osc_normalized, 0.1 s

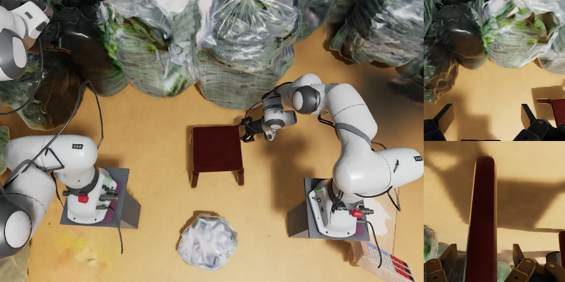R 440 -126 158, 0 78 -63, -99 -10 -12, 75. L 345 531 903, 48 -1 -88, 0 -100 1, 88. Camera -290 -3 1648, 41 1 -91, 5 -100 1

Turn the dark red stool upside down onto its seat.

[0.002, 0.003, -0.002, 0.006, -0.001, 0.000, 0.20, 0.000, 0.000, 0.000, 0.000, 0.000, 0.000, -0.99]
